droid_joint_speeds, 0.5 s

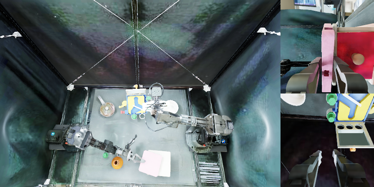R joints -5 -1 -11 -42 92 76, 173 -109 348, 69 5 -72, -7 100 0, 21. L joints -18 28 35 -3 -64 -88, -166 -52 121, -27 -96 0, 1 0 -100, 18. Camera -188 -37 1241, 41 1 -91, 1 -100 -1

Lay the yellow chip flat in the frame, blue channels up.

[0.00, 0.00, 0.00, 0.00, 0.00, 0.00, 0.62, 0.01, 0.00, 0.00, 0.02, 0.00, 0.00, 0.22]
